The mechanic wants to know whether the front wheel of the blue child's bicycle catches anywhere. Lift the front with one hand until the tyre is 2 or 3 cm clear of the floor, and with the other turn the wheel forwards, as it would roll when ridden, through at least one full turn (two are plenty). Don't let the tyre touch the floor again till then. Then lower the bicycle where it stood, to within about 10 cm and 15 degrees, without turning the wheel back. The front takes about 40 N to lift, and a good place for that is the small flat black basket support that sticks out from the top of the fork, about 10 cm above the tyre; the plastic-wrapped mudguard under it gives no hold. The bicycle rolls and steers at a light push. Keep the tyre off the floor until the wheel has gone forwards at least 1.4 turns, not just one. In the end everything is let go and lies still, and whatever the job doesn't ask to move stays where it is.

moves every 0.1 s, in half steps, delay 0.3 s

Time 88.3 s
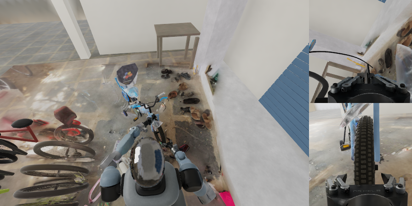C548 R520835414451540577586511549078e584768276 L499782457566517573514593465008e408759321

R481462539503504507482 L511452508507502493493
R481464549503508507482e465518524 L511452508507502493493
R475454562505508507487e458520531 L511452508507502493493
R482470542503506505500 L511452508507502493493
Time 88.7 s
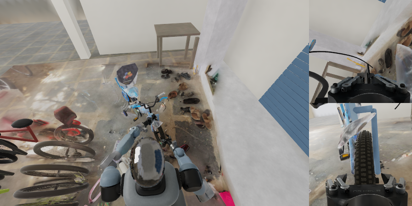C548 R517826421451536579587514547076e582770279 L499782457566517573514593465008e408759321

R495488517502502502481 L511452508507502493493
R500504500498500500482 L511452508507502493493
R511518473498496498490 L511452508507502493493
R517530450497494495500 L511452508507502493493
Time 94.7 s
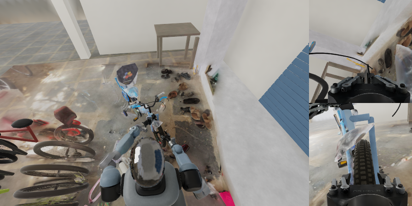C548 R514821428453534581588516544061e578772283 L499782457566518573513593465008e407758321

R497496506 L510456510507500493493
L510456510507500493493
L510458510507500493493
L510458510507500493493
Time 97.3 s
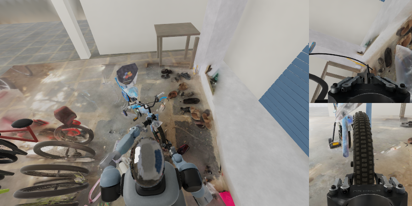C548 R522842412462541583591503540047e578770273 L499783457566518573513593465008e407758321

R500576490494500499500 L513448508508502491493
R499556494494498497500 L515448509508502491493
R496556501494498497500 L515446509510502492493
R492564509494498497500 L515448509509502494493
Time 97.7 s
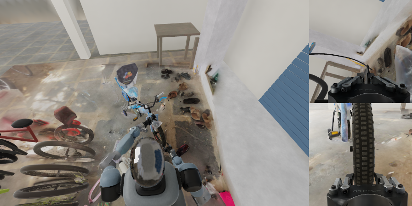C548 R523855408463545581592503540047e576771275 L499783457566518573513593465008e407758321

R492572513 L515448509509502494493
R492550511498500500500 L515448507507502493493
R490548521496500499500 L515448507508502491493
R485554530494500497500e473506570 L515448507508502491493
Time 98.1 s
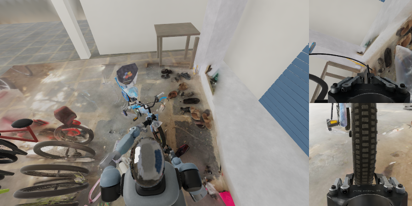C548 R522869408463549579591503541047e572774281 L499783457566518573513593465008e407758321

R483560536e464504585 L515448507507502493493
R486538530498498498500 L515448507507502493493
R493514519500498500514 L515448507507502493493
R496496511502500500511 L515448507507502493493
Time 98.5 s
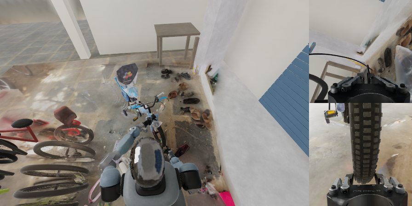C548 R520881412464552577592504540047e566775291 L499783457566518573513593465008e407758321

R505470495502500500530 L515448507508502491493
R510446475504500501524 L515448507510502492493
R518432469506500503516 L515448509509502494493
R506450477504498503505e550488458 L513450508507502493493
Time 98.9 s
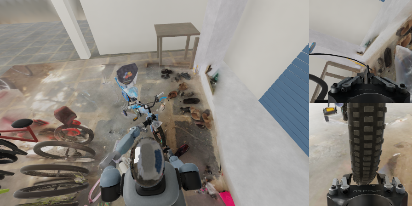C548 R519883415464553577591504540060e564775297 L499783457566518573513593465008e407758321

R502444488506498503500e544486469 L513450508507502493493
R500434488506498501500 L513450508507502493493
R501428484506500501500 L513450508507502493493
R499444492 L513450508507502493493
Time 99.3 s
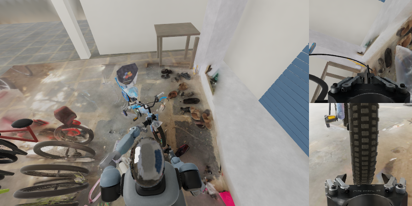C548 R522872411464550579592504540080e573774287 L499783457566518573513593465008e407758321

R498444500506498503500 L513450508507502493493
R499434506506500503500 L513450508507502493493
R501426506506500503500 L513450508507502493493
R495444505 L513450508507502493493
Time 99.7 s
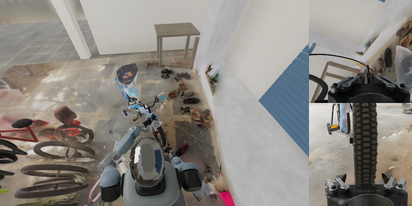C548 R522860409463547580591503540080e579771280 L499783457566518573513593465008e407758321

R494448511504498501500 L513450508507502493493
R491442519504500501500 L513450508507502493493
R489430527506500503500e501498492 L513450508507502493493
R491450517 L513450508507502493493
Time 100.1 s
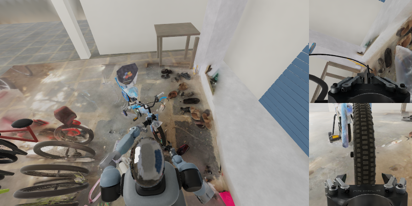C548 R522848411462544582591504541080e583769277 L499783457566518573513593465008e407758321

R490454523506500503500 L513450508507502493493
R482452531 L513450508507502493493
R480440543506500501500 L513450508507502493493
R486450534508500503500 L513450508507502493493
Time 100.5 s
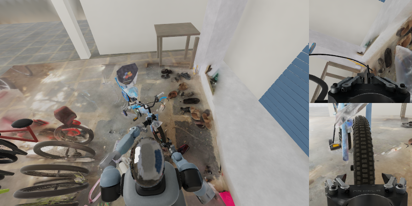C548 R520836416462540583591504540080e583769277 L499783457566518573513593465008e407758321

R483464536506500503483 L513450508507502493493
R477466547504500501483 L513450508507502493493
R471456558506498503488 L513450508507502493493
R479470539 L513450508507502493493
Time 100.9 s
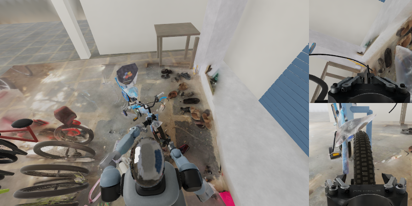C548 R517827423461537585591503540078e582770281 L499783457566518573513593465008e407758321

R492494513502500500477e488506508 L513450508507502493493
R496506497500500500477e491504496 L513450508507502493493
R510522469496500499487 L513450508507502493493
R522534447494500497500 L513450508507502493493
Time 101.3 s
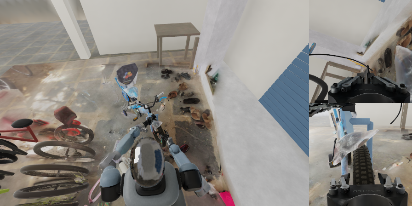C548 R514820432461534586591503541061e580771286 L499783457566518573513593465008e407758321

R526544434492498497500 L513450508507502493493
R519532451494498497500 L513450508507502493493
R514538458494498497500 L513450508507502493493
R514548458 L513450508507502493493
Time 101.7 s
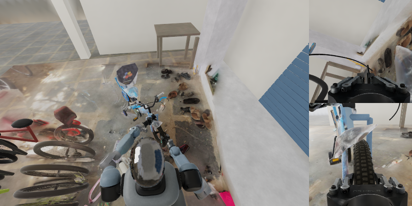C548 R516824426461535585592504540047e580771282 L499783457566518573513593465008e407758321

R517564450492500497500 L513450508507502493493
R514554458492500497500 L513450508507502493493
R508558465492498497500 L513448508507502493493
R508566469494498497500 L513448508507502493493
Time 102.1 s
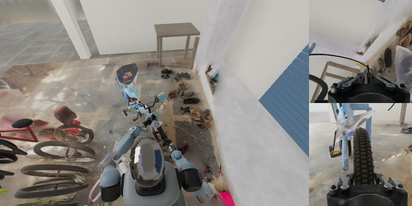C548 R519831418461538584591504540046e582769277 L499783457566518573513593465008e407758321

R508578465492498497500e481508491 L513448508510502492493
R505562470492498497500e481506493 L512446510510502492492
R504560480494500499500 L513446508510502492492
R501568486494500499500 L513448508507502493493
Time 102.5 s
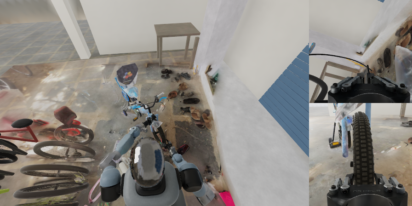C548 R522842412462541583591503540046e582769275 L499783457566518573513593465008e407758321

R498580487492500497500 L513448508507502493493
R497556493 L515448509507502493493
R496554501496498497500 L515446509510502492493
R493564507494498497500 L515446509510502492493
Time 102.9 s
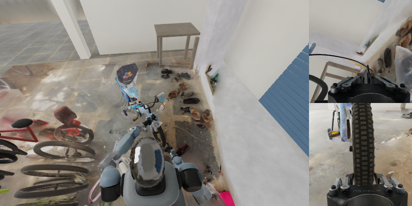C548 R523856408463545581592504540046e578771276 L499783457566518573513593465008e407758321

R490574512492500497500 L515446509507502493493
R492552511 L515448509507502493493
R488546520498498500500 L515448509507502493493
R485554530496498499500 L515446509509502494493
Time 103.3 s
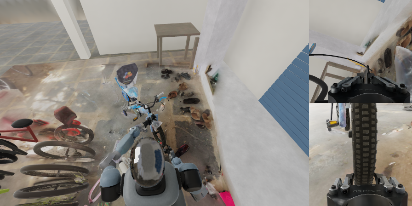C548 R523869408464549579592503540047e573773282 L499783457566518573513593465008e407758321

R481562535494500497500 L515446509509502494493
R486538530 L515446509507502493493
R493512519500500500511e495496538 L515446509508502491493
R498496512502498500510e511496520 L515448507508502491493
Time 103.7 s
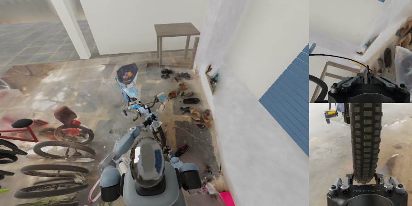C548 R520881412464553577591504540047e566775292 L499783457566518573513593465008e407758321

R505468495504496499531 L515446507509502494493
R515448474504498501526 L515442507509502494493
R515436464506500503517 L515440507508502491493
R506450477506500503505 L515440507508502491493
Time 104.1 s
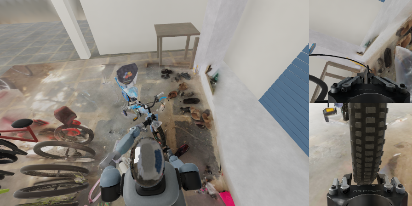C548 R519882415464552577592504540059e564775298 L499783457566518573513593465008e407758321

R501446486 L515440507509502494493
R504434491504500501500 L513440508509502494493
R506420491508500503500 L510440510507502493493
R499444492506498503500 L510442510507502493493
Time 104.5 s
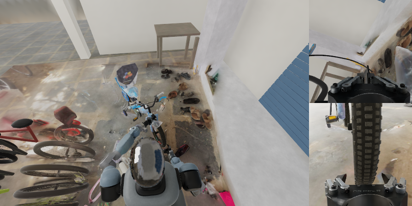C548 R521872410463550578591504540080e573773287 L499782457566518573514593465008e407758321

R500446498504498501500 L510440510509502494493
R499436504504500501500 L510438510509500494493
R497424508508500503500 L510438510509500494493
R495446505506500503500 L513440508510502492493
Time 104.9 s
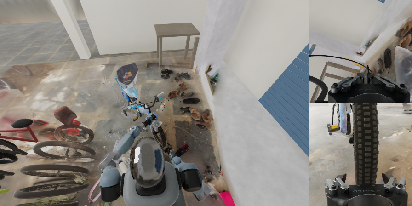C548 R522860409463547580591503541080e579771280 L499782456566518572513593465008e407758321

R496450511504500501500 L515442509510504492493
R493442519504500501500 L515442509510502492493
R489428527506498503500 L513444508509502494493
R493448517 L512442510509502494493
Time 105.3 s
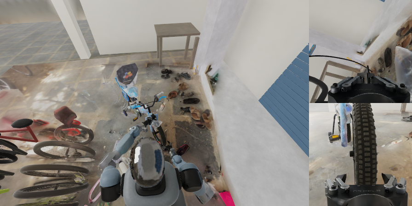C548 R522848411462544582591503540080e582769277 L499782457566518573513593465008e407758321

R490454525506500501500 L512446510510502492493
R484450534506500501500 L512448510510502492493
R480440541506500503500 L512450510509502494493
R486452534 L512452510507500493493
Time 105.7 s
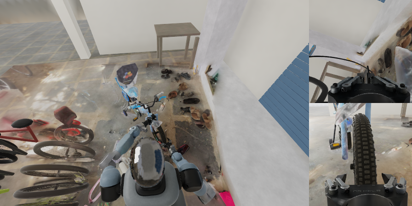C548 R520837415462541583591503541080e584768278 L499782456566518573513593465008e407758321

R486466530504500503483 L512452510507500493493
R485476530504500503483 L515454509507502493493
R487480528504500501488e481510515 L515454509508502491493
R488486522 L515454509508502491493
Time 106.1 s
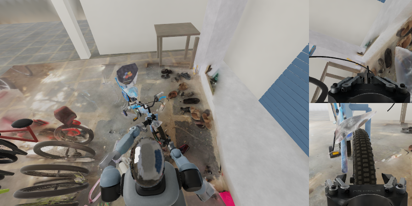C548 R517827422461538584591503540078e583769281 L499782457566518573513593465008e407758321

R491490517 L515454509507500493493
R493488515502498500500 L513454508507500493493
R494492511 L513456508507502493493
R497494508 L513456508507502493493
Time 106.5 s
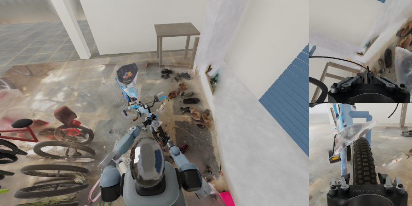C548 R515823428461536585592503540064e581771284 L499782457566518573513593465008e407758321

R495496507 L513456508507502493493
R493494507 L513456508507500493493
R493494507502500502500 L513456508507500493493
R495496505 L513456508507502493493
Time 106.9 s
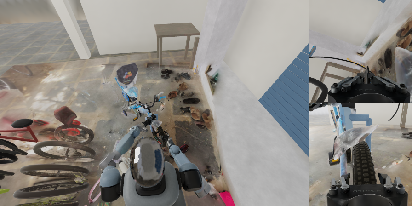C548 R514822430461535585591503541064e580771286 L499782457566518573513593465008e407758321

L511456508509502494493
L511456508509502494493
L510456510507500493493
L511456508507500493493
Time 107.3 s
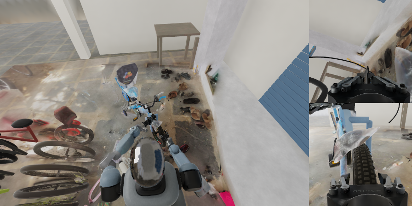C548 R513821431461534586591504540064e579771286 L499782457566518573513593465008e407758321

L511456508507500493493
L511456508507500493493
L511456508507500493493
L511456508507500493493
R500504502498490502477 L511456508507500493493
R499508504497480506477 L511456508507500493493
R517522483496488501487 L513456508507502493493
